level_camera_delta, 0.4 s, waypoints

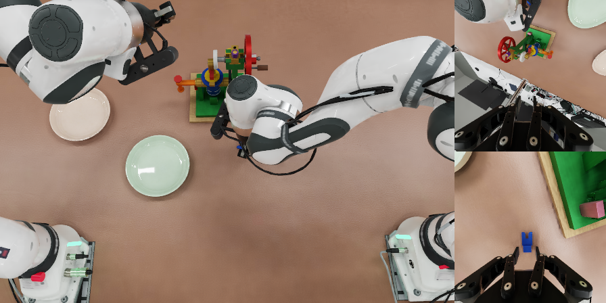R 58 1020 367, 10 99 -4, 36 0 93, 44. L -160 610 512, 17 73 66, -90 39 -20, 32. Camera 1039, -2 94 33, 100 2 0

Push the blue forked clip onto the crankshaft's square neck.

R499501501500499500499 L500499500500500500501
